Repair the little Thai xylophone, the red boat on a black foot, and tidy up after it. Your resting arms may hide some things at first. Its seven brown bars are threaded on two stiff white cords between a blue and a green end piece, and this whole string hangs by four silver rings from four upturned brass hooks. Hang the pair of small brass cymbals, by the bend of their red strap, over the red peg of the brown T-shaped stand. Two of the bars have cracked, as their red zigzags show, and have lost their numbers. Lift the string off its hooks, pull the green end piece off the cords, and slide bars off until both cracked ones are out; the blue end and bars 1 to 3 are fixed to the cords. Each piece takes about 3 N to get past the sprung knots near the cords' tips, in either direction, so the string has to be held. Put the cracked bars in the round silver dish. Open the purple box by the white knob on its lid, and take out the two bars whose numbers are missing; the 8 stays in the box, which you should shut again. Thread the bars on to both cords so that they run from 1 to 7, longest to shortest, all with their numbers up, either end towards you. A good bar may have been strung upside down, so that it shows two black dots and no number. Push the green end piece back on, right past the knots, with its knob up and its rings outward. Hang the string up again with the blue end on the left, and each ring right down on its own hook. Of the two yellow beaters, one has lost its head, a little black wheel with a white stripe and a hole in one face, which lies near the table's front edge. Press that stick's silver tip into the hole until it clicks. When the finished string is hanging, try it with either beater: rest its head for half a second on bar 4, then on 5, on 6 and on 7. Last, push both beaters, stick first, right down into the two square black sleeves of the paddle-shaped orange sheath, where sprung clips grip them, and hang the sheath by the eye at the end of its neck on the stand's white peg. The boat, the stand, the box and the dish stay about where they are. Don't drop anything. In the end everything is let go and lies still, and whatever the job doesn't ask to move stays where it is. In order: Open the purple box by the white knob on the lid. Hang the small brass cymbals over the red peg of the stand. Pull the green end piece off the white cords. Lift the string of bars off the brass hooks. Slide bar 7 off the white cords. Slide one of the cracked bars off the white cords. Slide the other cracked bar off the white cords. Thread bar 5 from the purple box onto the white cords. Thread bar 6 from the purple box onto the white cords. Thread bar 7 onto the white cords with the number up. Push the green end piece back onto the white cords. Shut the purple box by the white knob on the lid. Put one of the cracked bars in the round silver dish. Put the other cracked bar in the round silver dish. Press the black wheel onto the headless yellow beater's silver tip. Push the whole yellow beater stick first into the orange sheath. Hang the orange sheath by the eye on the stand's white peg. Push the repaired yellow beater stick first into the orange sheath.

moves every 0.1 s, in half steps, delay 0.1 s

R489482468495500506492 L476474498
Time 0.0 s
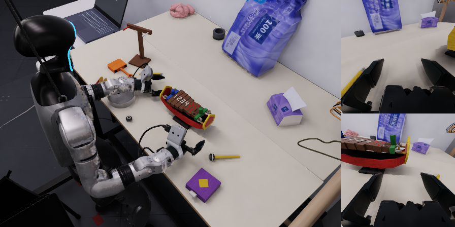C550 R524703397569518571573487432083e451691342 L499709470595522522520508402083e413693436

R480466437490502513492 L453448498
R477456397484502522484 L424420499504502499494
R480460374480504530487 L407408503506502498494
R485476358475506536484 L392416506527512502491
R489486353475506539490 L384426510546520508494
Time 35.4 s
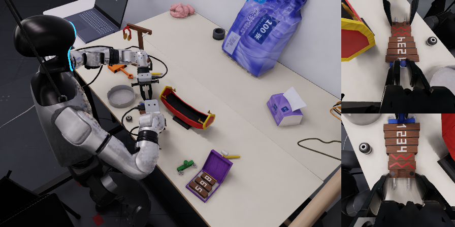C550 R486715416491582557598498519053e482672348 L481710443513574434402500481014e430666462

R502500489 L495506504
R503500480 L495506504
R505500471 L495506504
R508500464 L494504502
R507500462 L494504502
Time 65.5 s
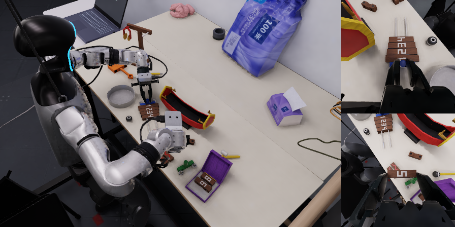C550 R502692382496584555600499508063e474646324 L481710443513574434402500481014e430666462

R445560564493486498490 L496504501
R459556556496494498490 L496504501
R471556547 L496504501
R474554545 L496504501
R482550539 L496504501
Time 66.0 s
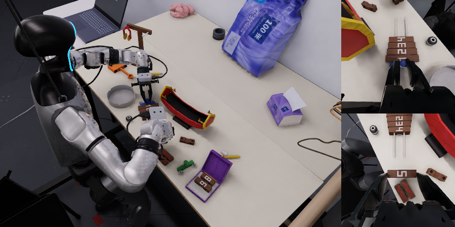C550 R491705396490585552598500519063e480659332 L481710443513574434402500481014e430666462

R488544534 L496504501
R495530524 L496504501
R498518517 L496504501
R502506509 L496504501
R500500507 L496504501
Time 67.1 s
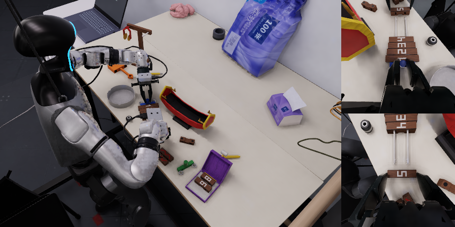C550 R489713402491586551598499519063e481666338 L481710443513574434402500481014e430666462

R498498504 L496504501
L496504501
L496504501
L496504501
L496504501
R498498504 L496504501
R496498508500502500490 L496504501
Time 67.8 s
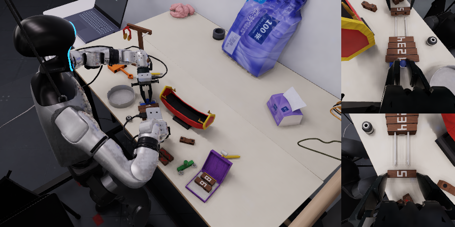C550 R488712403491585551598498519063e482666338 L481710443513574434402500481014e430666462

R496498511 L496504501
R497500512 L496504501
R497500512 L496504501
R497504510 L496504501
R497506510 L496504501
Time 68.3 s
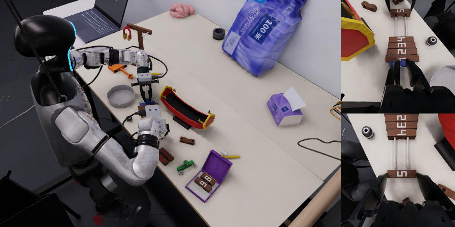C550 R488712405493586551598497519063e482667341 L481710443513574434402500481014e429666462

R497504512 L496504501
R497502512 L496504501
R500498513 L496504501
R499498508 L497504500
R499498506 L497504500
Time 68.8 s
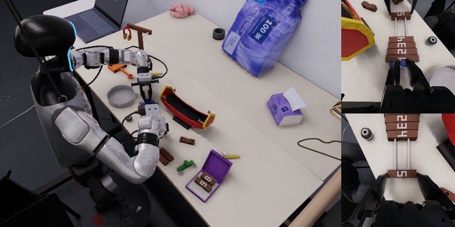C550 R487713407492586551598498519063e483668343 L481710443513574434402500481014e429666462

L496504501
L496504501
L497504500
L497504500
L497504500
L497502500
L497502500
L497504500
L496504501
L496504501
L497504500
R499500508 L496504501
R496500518 L496504501
R494500525 L497504500
R493502528 L497504500
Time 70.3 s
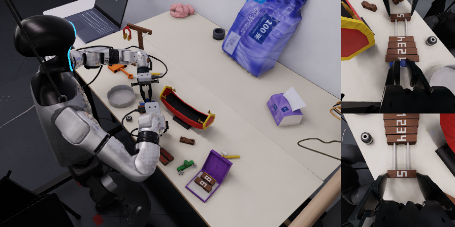C550 R487713410492585552598498518063e483669345 L481710443513574434402500481014e429666462

R492504536 L497504500
R490506543 L497502500
R489508546 L496504498
R489510546 L496504498
R494510535494502499490 L497504500
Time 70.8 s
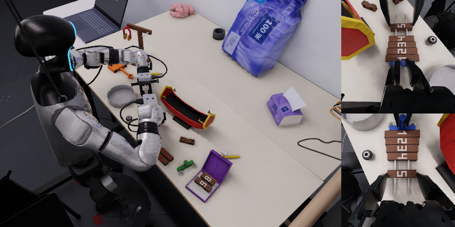C550 R484712421491585553598498519063e484671355 L481710444513574434402500481014e429666462

R496510525494502499490 L497504500
R499508508 L497504500
R501508502 L496504498
R500504500 L497504500
R500504500 L497504500
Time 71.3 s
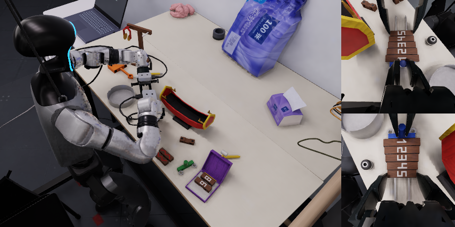C550 R484713425492586551598499518063e484672361 L481710444513574434402500481014e429666462

R499504498 L497504500
R499504498 L498504497
R500504500 L498504497
L499504498
L499502498
L498502497
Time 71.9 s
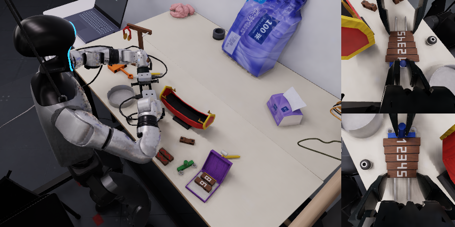C550 R484713425492586551598498518063e484672361 L481710444513574434402500481014e429666462

L498502497
L497504500
L497504500
R497500500500500500514 L497504500
R499500498500500500514 L497504500
R499500498500500500509 L497504500
L497504500
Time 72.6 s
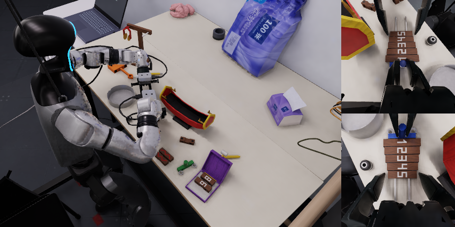C550 R484713426492586551598498518075e484672361 L481710444513574434402500481014e429666462

L497504500
L497504500
L498504497
R504474489 L498504497
R506450481500502500500 L499502498
R529440445500518500500 L497504500
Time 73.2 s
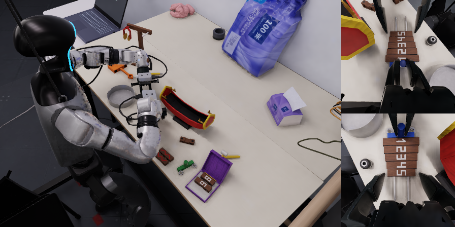C550 R485711424494586551598497518075e484672359 L481710444513574434402500481014e429666462

R549444415501534502500 L497504500
R565458391501544502500 L498502497
R567464389503544500500 L498504497
R570470390503542500500 L497504500
R572472393504542499500e472456406 L497504500
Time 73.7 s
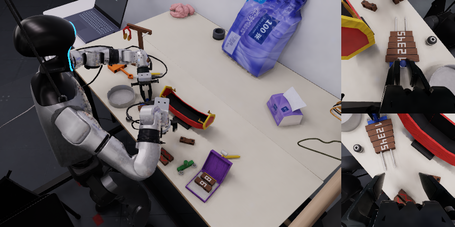C550 R497703402507587549599497490075e483668343 L481710444513574434402500481014e429666462

R572476393504542499500e466450413 L497504500
R575480393507544500500 L497502500
R578482394507544500500 L497504500
R582482390508546497500 L498504497
R586484388506546495500 L498502497
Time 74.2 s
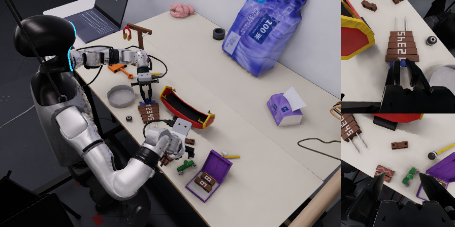C550 R512701376522587544590498457075e475659326 L481710444513574434402500481014e429666462

R588488381504548495500 L497502500
R575492401502542496500 L497504500
R560498417500536497500 L497504500
R533500450500520497500 L497504500
R517498472500510497500 L497504500
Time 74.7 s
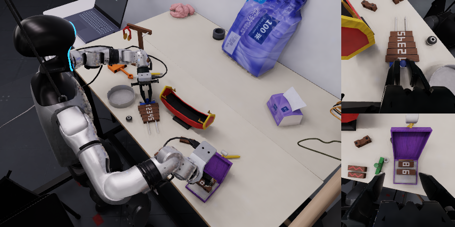C550 R527700355535586537574499433075e472656322 L481710444513574434402500481014e429666462

R508496487 L497504500
R507496490 L497504500
R506496491 L497504500
R504496492 L498504497
R504496495 L499504498
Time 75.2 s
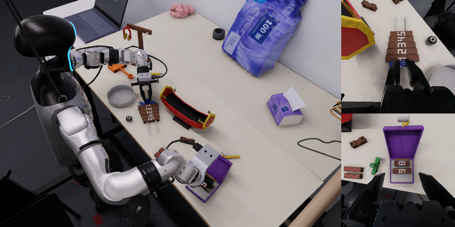C550 R528700353536586537572499431075e471656322 L481710444513574434402500481014e429666462

R502498496 L498502497
L498502497
L499502498
L497504500
L497504500
L497502500
R501516502 L497504500
R501532502 L497504500
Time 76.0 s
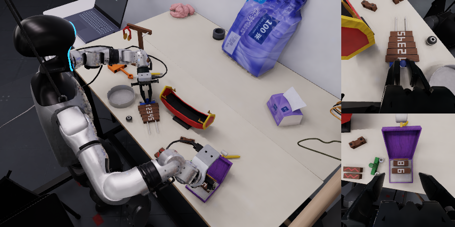C550 R528700353537586536572498431075e471656322 L481710444513574434402500481014e429666462

R502540503 L497504500
R502540503 L497504500
R501526502 L498504497
R500512503 L498502497
R501512504 L497502500
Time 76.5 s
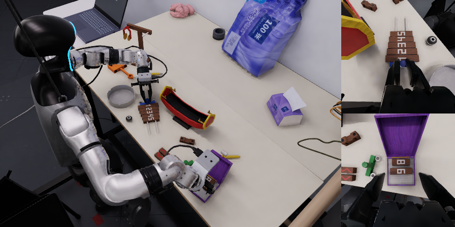C550 R528706353537586536572499430075e471659323 L481710444513574434402500481014e429666462

R499518506 L497504500
R502528506 L497504500
R502530506 L497504500
R502528506 L497504500
R501522504 L497504500
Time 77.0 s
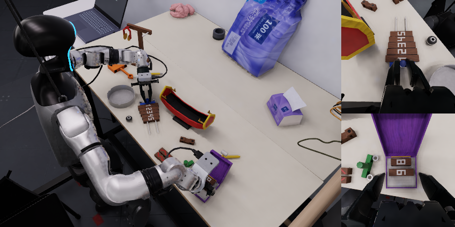C550 R529710353537586536572499430075e472661323 L481710444513574434402500481014e429666462

R499514506 L497504500
R498508504 L497504500
R499504506500498500471 L496504498
R498504504500498500471 L498504497
R496504505498498501484 L499502498
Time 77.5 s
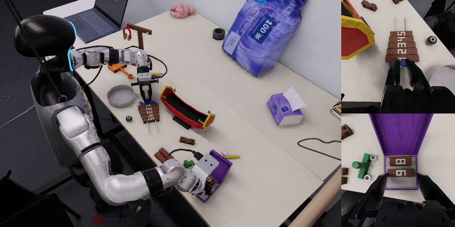C550 R529712353537586536572498430061e472662324 L481710444513574434402500481014e429666462

R496504505500498500490 L497504500
R496504505498498501490 L497504500
R496504505500500500490 L497502500
R495484504 L497504500
R495464504 L498504497
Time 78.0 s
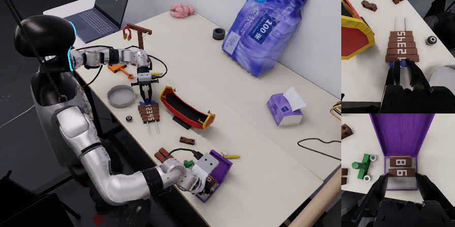C550 R529712354538586535572497431058e472661324 L481710444513574434402500481014e429666462

R484426515501494502490 L497504500
R476394528502486499490 L497504500
R448400557502454499490 L497504500
R429418576501428502490 L498504497
R418448587501410502490 L498502497
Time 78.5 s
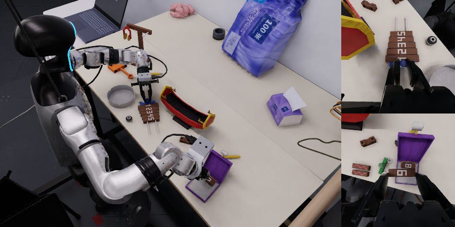C550 R523696360531586540583497444058e472653322 L481710444513574434402500481014e429666462

R413472591503404500490 L497502500
R410502593500408500490 L497504500
R408518594499414498490 L497504500
R415542590497440500490 L497504500
R422556579496466501490 L497504500
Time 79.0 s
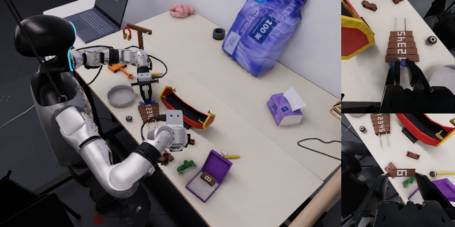C550 R503692382498585553600497509058e476651325 L481710444513574434402500481014e429666462

R440558563496488501490 L497504500
R456556551 L497504500
R470556543 L497504500
R477556542 L497504500
R484552535 L497504500
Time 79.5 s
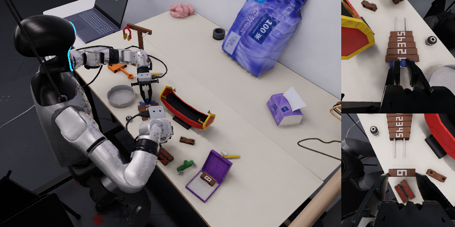C550 R491704397491585552598499519058e480662333 L481710444513574434402500481014e429666462

R490546530 L497504500
R497532520 L497504500
R501520514 L497504500
R503508508 L497504500
R504502505 L498504497
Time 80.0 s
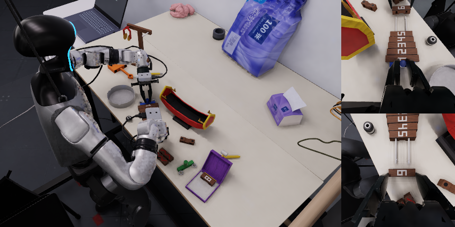C550 R488712402491586551598499519058e480669338 L481710444513574434402500481014e429666462

R504500502 L496504498
R504498502 L499502498
R502498503 L497504500
R502498503 L497504500
L499502498
L497504500
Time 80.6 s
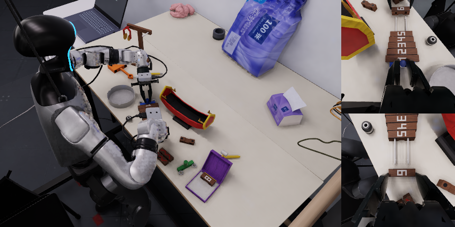C550 R488712403492586551598498519058e480669339 L481710444513574434402500481014e429666462

L497504500
L498502497
L498504497
L497504500
L497504500
R498500504 L497504500
R496500508 L499502498
R496500511 L497504500
R496502511 L498504497
R496504511 L498502497
R498506507 L497504500
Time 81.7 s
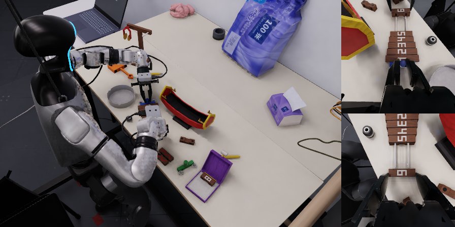C550 R488712405492586551598498519058e481670341 L481710444513574434402500481014e429666462

R497504510 L497504500
R497502510 L497504500
R498502511 L497504500
R498500511 L497504500
R498500507 L497504500
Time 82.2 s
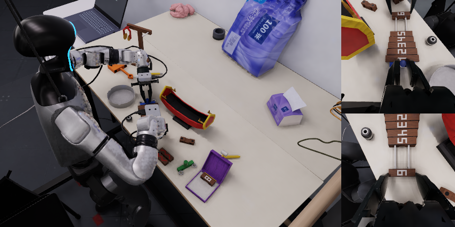C550 R487713407492586551598498519058e481671343 L481710444513574434402500481014e429666462

L498502497
L499502498
L497504500
L497504500
L498502497
L497504500
L497504500
L497504500
L498502497
L497504500
L497504500
L497504500
R497500510 L497504500
R496500518 L497504500
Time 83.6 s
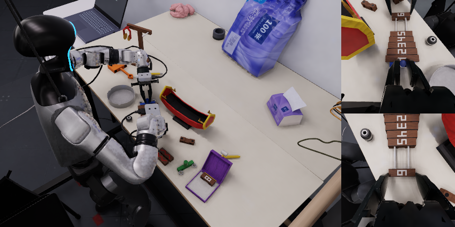C550 R487713408492586551598498518058e482671344 L481710444513574434402500481014e429666462

R495500526 L497504500
R496502528 L497504500
R495504539 L497504500
R493504548
R497506540
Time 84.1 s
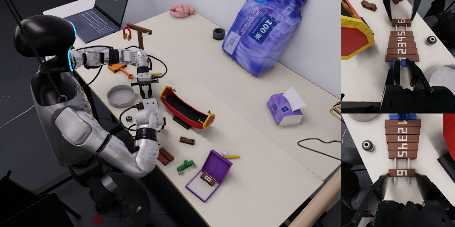C550 R485713416492585552598498519058e482673350 L481710444512574434402500481014e429666462

R499506528
R504506512
R505504504
R502502503
hold
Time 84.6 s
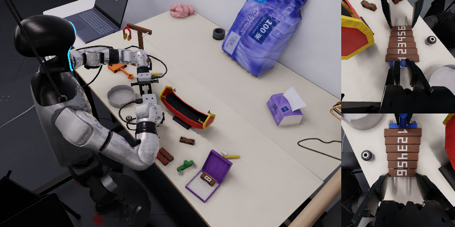C550 R484713420491586551598499519058e483674356 L481710444512574434402500481014e429666462

R504502502
R506502501
R506502501
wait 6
R503502500500500500514
R501502502500500500514
R501500502500500500509
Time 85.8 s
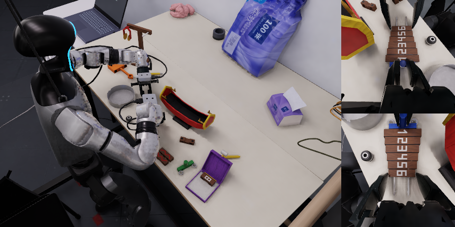C550 R484714421491586551598499519066e483674356 L481710444512574434402500481014e429666462

hold
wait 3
R503478490
R505454484
R535442466512516499500
R564444452524530499500
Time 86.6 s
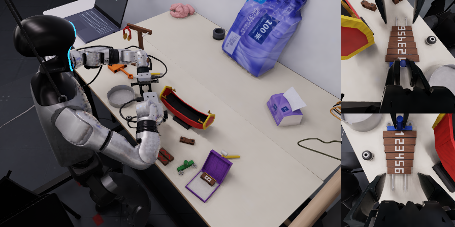C550 R486709419493586551598497517070e483672354 L481710444512574434402500481014e429666462

R590462440533540500500
R601472444539542498500
R609486445542542496500
R615492440540544493500
R598498451532538493500
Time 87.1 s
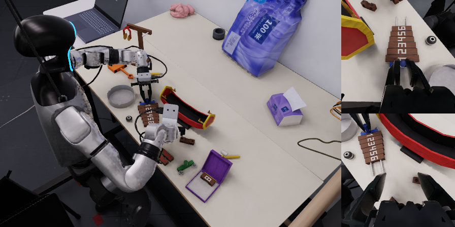C550 R506706404512572568599498485070e477673338 L481710444512574434402500481014e429666462

R578504461525530494500
R544502479516518495500
R519500488508508497500
R506496495
hold
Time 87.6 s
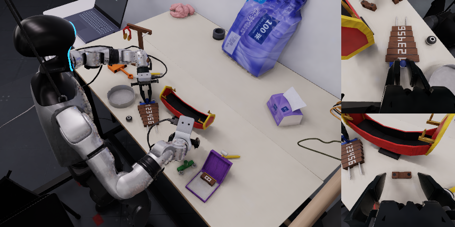C550 R518707398526562574595499468070e472676334 L481710444512574434402500481014e429666462

hold
hold
hold
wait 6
R499516506
R500532510
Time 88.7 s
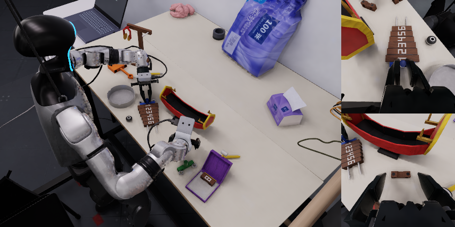C550 R518707398526562574595498468070e472676334 L481710444512574434402500481014e429666462

R500542513
R500540510
R502530509
R502522509
R499512508
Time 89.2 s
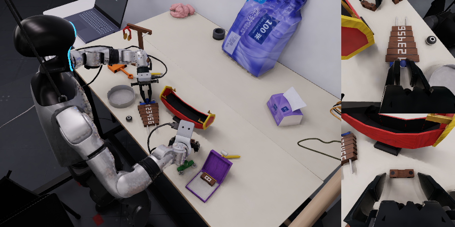C550 R518714399526562574595499468070e471678337 L481710444512574434402500481014e429666462

R498506507
R498502504500498500471
R498502504500498500471
R496502505500498500484
R499502506500498500489
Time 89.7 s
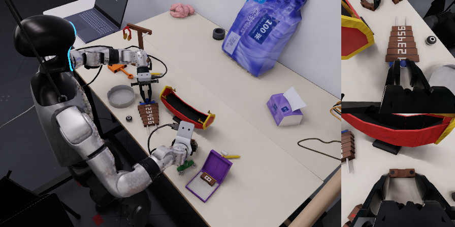C550 R519715399526562574595498468053e471679337 L481710444512574434402500481014e429666462

R498500504501498502489
R497502502501500502489
R468480501500484500490
R440458500500468500490
R396460501501444502490
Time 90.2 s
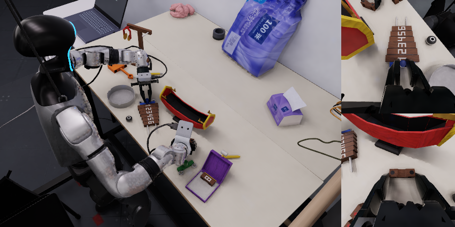C550 R516713399523562575596497473053e471678336 L481710444512574434402500481014e429666462

R365474504501428502490
R381500505480436500490
R410516503456450495490
R452520496420474490490
R475520486396492486490
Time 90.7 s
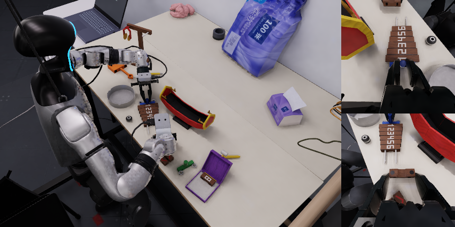C550 R494710402492574567599496516053e475670335 L481710444512574434402500481014e429666462

R488522477381504482490
R488530461373508481490
R499532453377512480490
R499532443381516482490
R496530448414516490490
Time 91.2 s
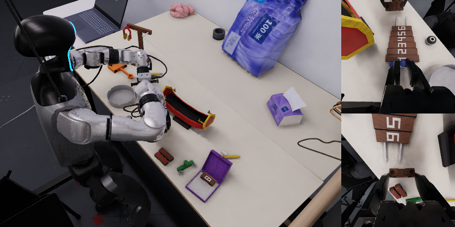C550 R491711404507599492596496527053e490654370 L481710444512574434402500481014e429666462

R514520462446516488490
R518510474477512492490
R514504485489508496490
R510504487496506498490
R512504489495504496490
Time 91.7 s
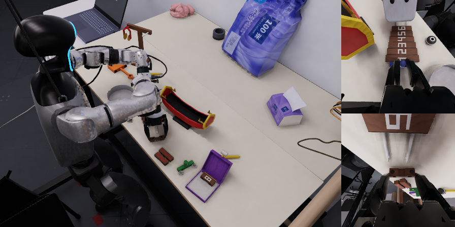C550 R490714400509592463597500524053e484648387 L481710444512574434402500481014e429666462

R510504490498504497517
R510504490498504497517
R508502494498504497511
R506496501
R506496501
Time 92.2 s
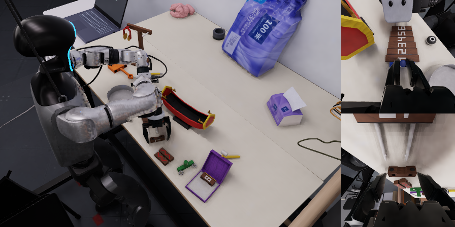C550 R491715399509592461598500522069e484649387 L481710444512574434402500481014e429666462

R504496502
hold
R499484506508500501500
R499472508514500502500
R494474509550500513500
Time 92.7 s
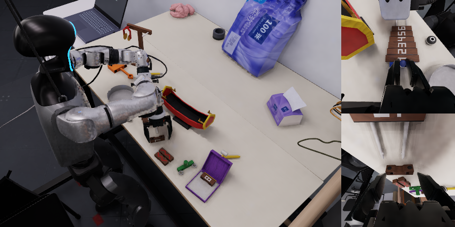C550 R493713399510592463598498521069e485648383 L481710444512574434402500481014e429666462

R490486510580498520500
R489488516607496522500e534502296
R481484537621488521500e491494299
R474484542627488522500
R473484543627486522500
